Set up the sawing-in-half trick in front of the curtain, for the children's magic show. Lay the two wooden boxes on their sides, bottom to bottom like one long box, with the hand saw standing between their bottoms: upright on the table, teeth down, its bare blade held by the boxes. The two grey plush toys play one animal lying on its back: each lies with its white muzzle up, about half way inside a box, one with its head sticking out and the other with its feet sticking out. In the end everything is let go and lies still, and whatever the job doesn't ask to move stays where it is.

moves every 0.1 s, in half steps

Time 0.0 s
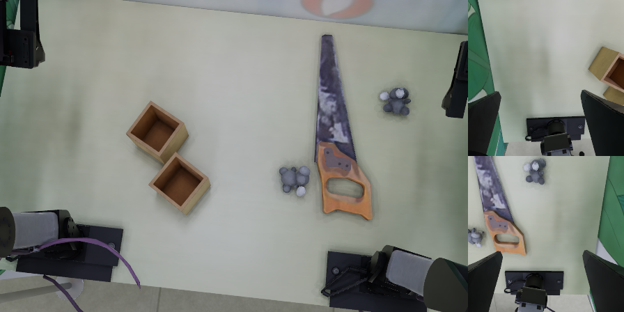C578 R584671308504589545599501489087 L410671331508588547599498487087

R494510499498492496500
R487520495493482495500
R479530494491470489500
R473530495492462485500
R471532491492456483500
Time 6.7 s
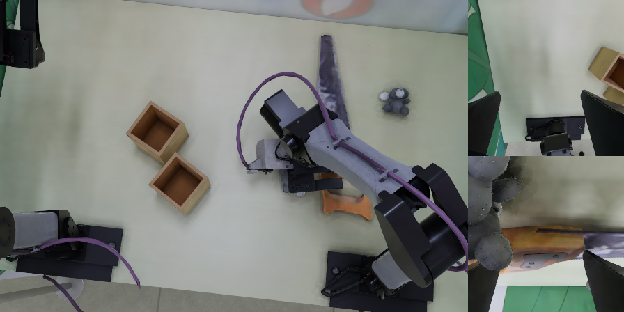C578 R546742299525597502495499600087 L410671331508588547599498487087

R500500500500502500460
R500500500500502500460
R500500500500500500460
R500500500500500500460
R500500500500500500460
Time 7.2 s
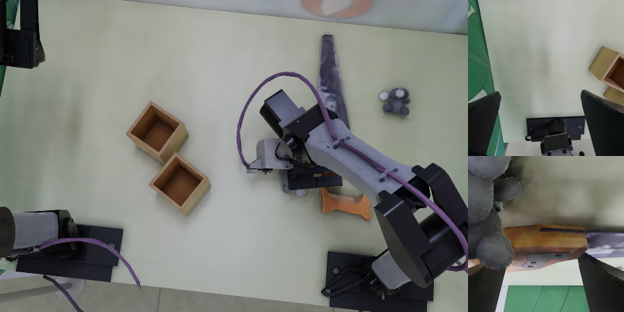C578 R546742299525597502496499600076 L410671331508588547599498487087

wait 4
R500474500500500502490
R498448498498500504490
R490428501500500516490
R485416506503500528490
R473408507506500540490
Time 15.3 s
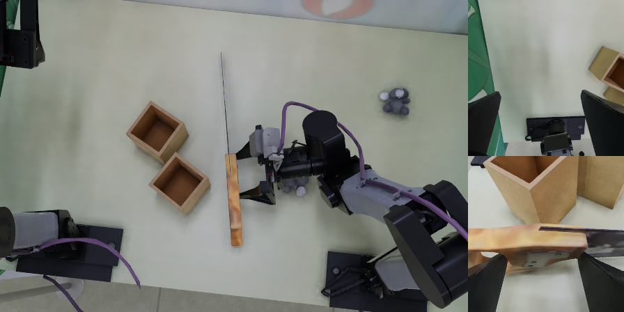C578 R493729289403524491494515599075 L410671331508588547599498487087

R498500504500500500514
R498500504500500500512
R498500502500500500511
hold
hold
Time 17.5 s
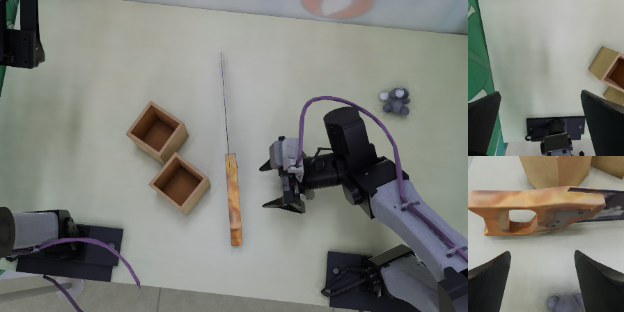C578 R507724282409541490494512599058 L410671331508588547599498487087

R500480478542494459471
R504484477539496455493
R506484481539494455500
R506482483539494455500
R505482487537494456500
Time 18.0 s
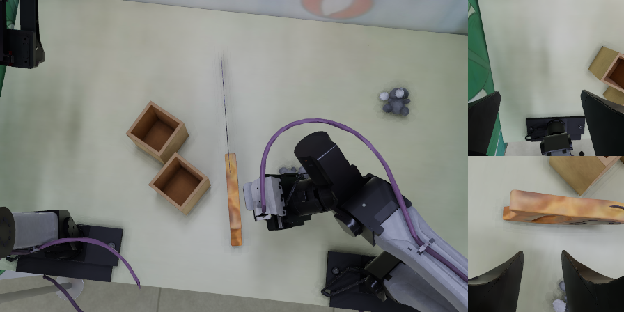C578 R506720273426566491484495599041 L410671331508588547599498487087

R503480492537494456500
R500478496535494456500
R496476500535494456500
R492478505533494456500
R491478507531494456500
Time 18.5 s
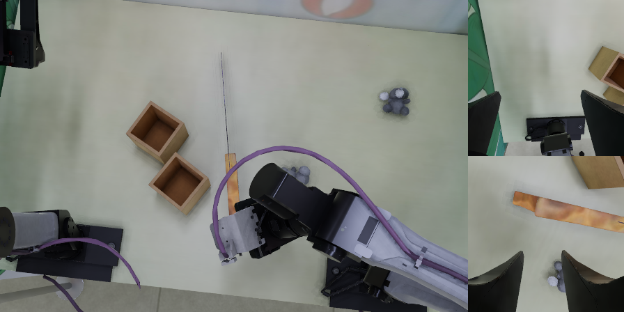C578 R505714267449586497468484593041 L410671331508588547599498487087

R483478512532492458500
R479476514530490458500
R474478517530488458500
R468478522530486460500
R463482526528482461500
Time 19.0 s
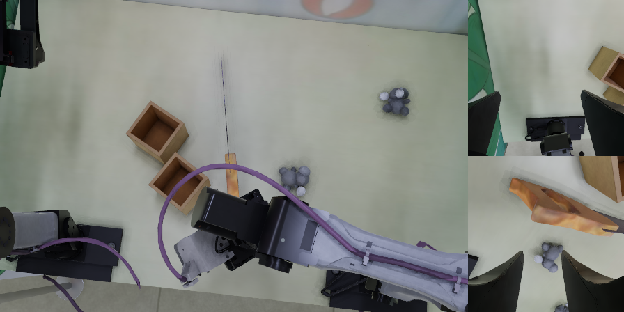C578 R499709267475597505454483587041 L410671331508588547599498487087

R461484529528480461500
R456490535526476461500
R452496538524472461500
R447504544522470461500
R443512547520468460500
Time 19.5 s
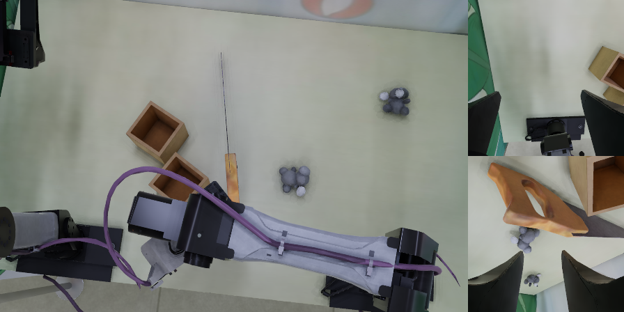C578 R490707273500599514438490578041 L410671331508588547599498487087

R443520549518466462500
R443528549514466462500
R455528543513470468500
R462528538509472475500
R481516526508480483500
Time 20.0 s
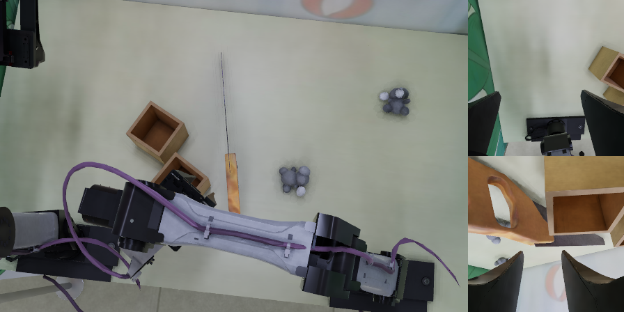C578 R479712280516597520425499566041 L410671331508588547599498487087

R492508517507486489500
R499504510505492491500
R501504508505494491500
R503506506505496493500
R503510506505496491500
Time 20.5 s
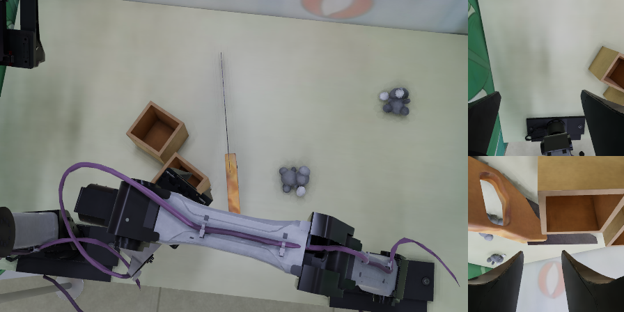C578 R478712282517596522423499563041 L410671331508588547599498487087

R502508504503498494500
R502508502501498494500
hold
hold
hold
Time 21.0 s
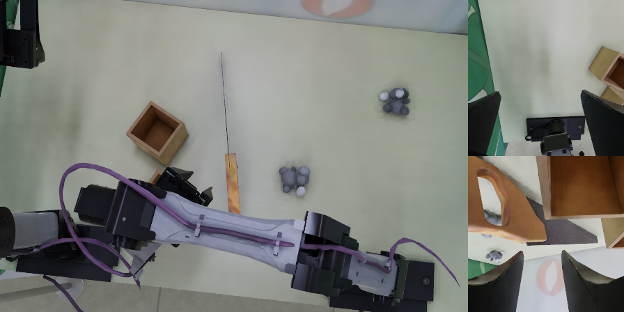C578 R479713283520595523422501563041 L410671331508588547599498487087

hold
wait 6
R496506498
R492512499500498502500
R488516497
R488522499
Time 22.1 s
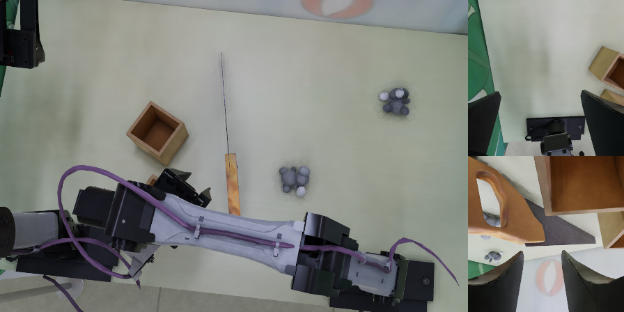C578 R478713282518595523421500562041 L410671331508588547599498487087

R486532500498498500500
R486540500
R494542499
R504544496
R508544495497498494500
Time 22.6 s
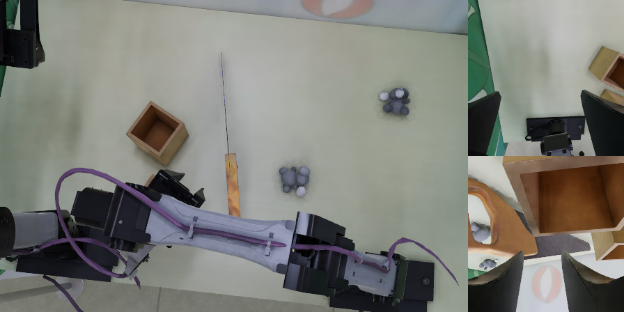C578 R474718283516596524421497561041 L410671331508588547599498487087

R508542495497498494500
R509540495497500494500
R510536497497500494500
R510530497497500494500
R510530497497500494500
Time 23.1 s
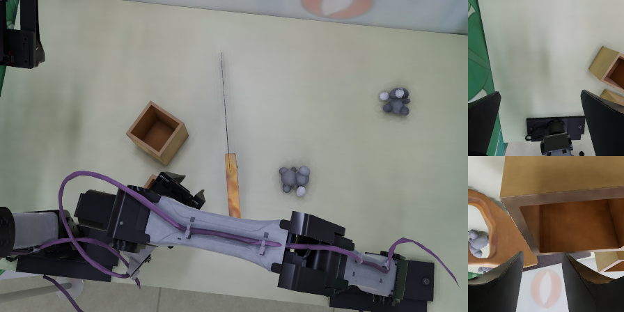C578 R474722282516596524421498561041 L410671331508588547599498487087

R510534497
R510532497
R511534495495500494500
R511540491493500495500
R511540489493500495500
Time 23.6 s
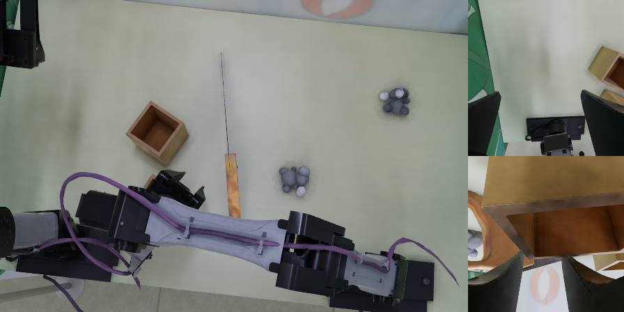C578 R474723284516595528420496560041 L410671331508588547599498487087

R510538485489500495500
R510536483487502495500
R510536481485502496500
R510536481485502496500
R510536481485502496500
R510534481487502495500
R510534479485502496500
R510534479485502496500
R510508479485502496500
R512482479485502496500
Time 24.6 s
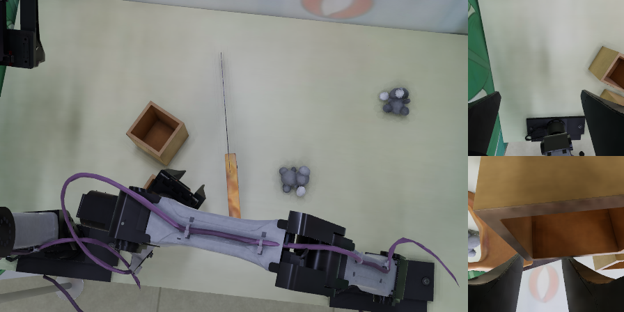C578 R475723284518594529420497560041 L410671331508588547599498487087

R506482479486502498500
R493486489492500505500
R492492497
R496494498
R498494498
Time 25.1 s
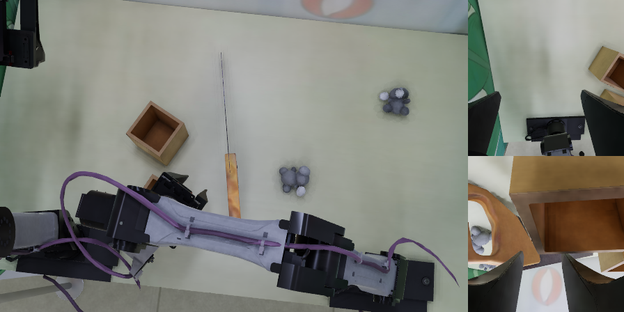C578 R476722282519595524420500560041 L410671331508588547599498487087

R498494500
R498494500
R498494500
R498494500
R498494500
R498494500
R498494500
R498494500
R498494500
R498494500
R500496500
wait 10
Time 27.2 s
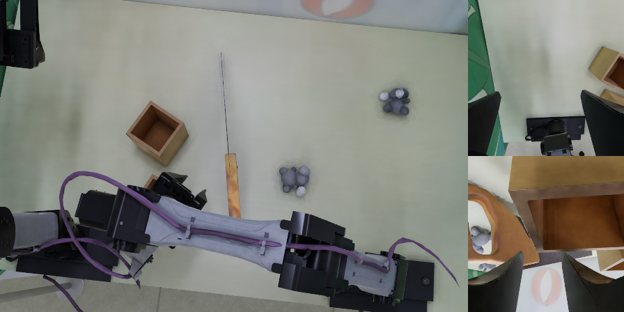C578 R475722282518595524420499560041 L410671331508588547599498487087

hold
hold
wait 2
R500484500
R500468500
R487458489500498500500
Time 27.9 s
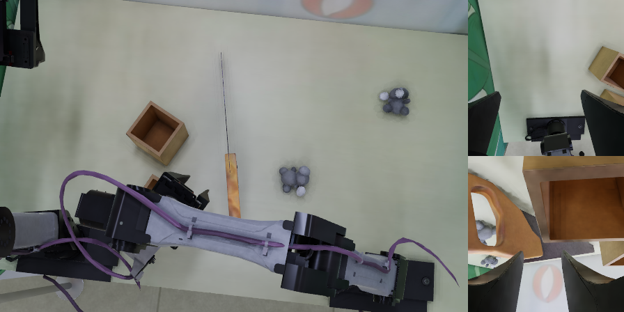C578 R477718282519595524420501560041 L410671331508588547599498487087

R472458481500496504500
R462478468500492502500
R459504458500490498500
R461530458499492492500
R465542462499494490500
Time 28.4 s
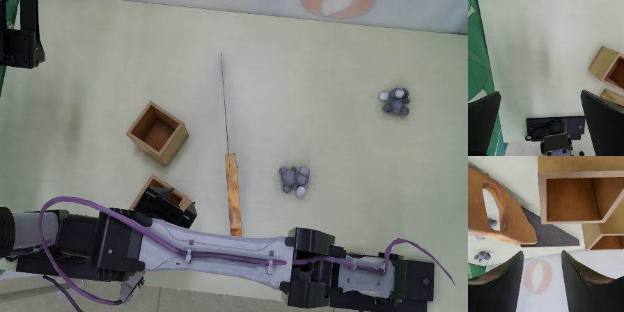C578 R471710275514596525416498554041 L410671331508588547599498487087

R475540479499500492500
R487530493499504494500
R492524503500506496500
R494524505500506496500
R494524503499506494500
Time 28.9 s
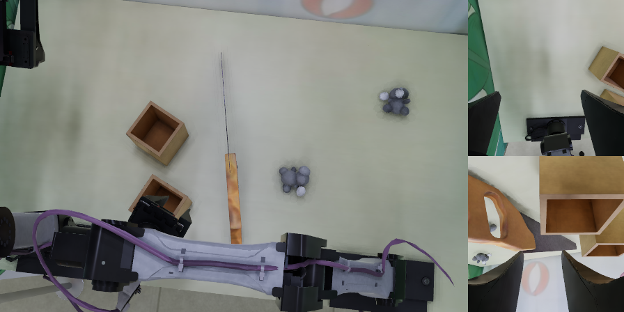C578 R469712272515596526415499552041 L410671331508588547599498487087

R494524503499506494500
R496522504499504494500
R498516502
R498506502
hold
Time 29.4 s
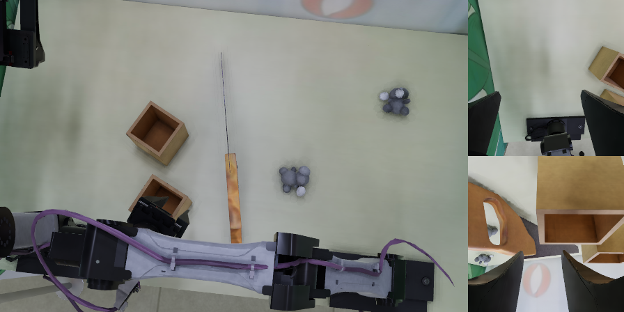C578 R468715272517595525415501553041 L410671331508588547599498487087

hold
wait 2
R502508502500502502500
R504516504
R508522501
R510518501
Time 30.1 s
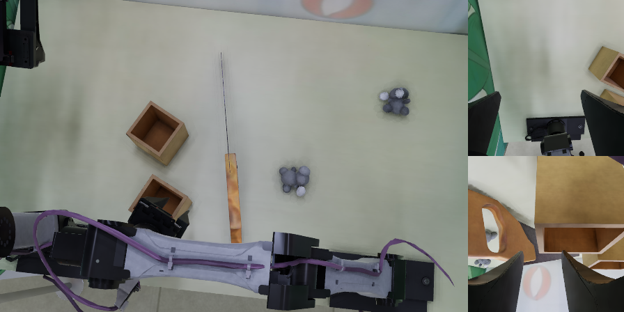C578 R468718272518595525416502553041 L410671331508588547599498487087

R508512501
R508510501
R508508501
R508504501
R508498501
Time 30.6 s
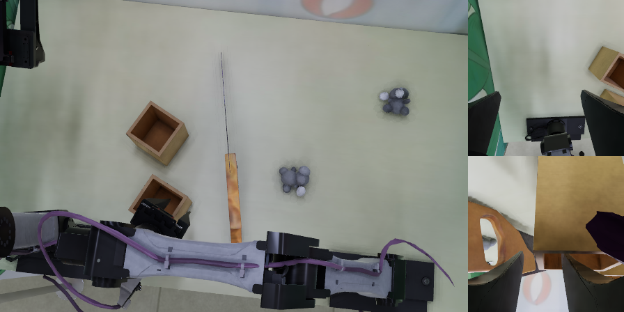C578 R468724272519595525416503554041 L410671331508588547599498487087

R508496501
R506498501
R506498501
R506500501
R508498501
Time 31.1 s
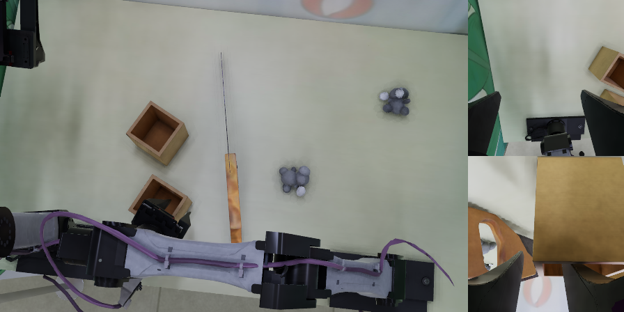C578 R468725272518595525416502554041 L410671331508588547599498487087

R508498501
R508498501
R508496501
R508496501
R508496501
R508496501
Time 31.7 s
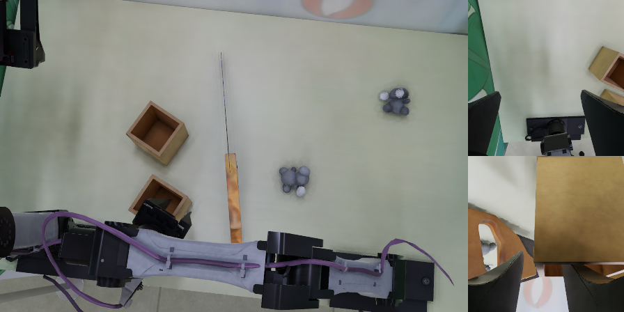C578 R469726272518595525416501554041 L410671331508588547599498487087

R506496501
R502496502
R500496500
R498494500500500502460
R498494500500500502460
